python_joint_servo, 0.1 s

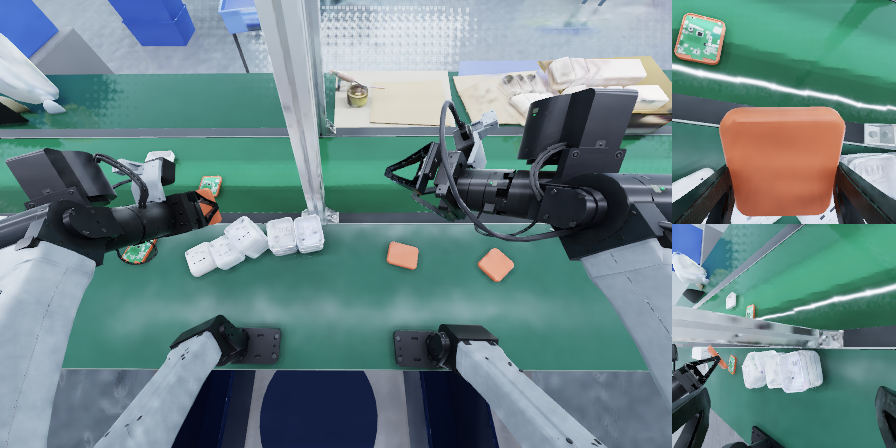R joints 0 61 60 -48 -42 27, 269 -118 251, 49 67 -56, 5 -66 -75, 98. L joints 27 60 49 -47 22 8, 261 294 164, 61 -10 -78, 14 -96 23, 61. Camera 52 -1 554, 42 1 -91, 2 -100 -1
right.servo_j([-0.001, 1.067, 1.043, -0.833, -0.738, 0.465])
right.gripper.move(0.098)
left.servo_j([0.477, 1.044, 0.859, -0.821, 0.379, 0.146])
left.gripper.move(0.061)

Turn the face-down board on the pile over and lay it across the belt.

right.servo_j([0.039, 1.031, 0.929, -0.689, -0.869, 0.630])
left.servo_j([0.381, 0.898, 0.751, -0.739, 0.531, 0.178])
left.gripper.move(0.047)
